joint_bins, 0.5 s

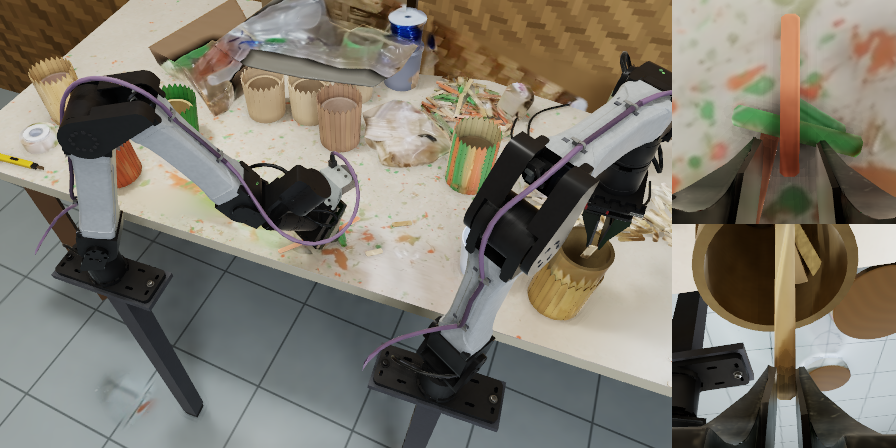R joints -31 95 94 -84 4 -25, 225 -475 205, 4 -11 -99, -11 -99 10, 10. L joints -65 106 48 14 -25 -23, 233 -40 20, 66 -40 -63, -52 -86 0, 28. Camera -362 -270 852, 58 21 -79, 34 -94 0

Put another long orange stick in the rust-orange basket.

128 166 129 129 128 128 0 128 128 127 129 128 128 0
